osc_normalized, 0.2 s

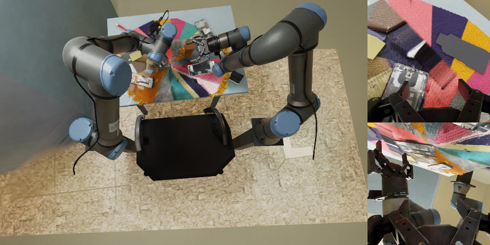R 416 -36 162, -14 95 -28, -92 -23 -30, 88. L 555 125 39, 37 24 -90, 74 -66 13, 87. Camera -178 -7 1118, 22 0 -98, -3 -100 -1

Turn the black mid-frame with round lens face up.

[0.000, 0.000, 0.000, 0.000, 0.000, 0.000, -1.00, 0.185, -0.048, -0.012, -0.171, 0.067, 0.318, -1.00]
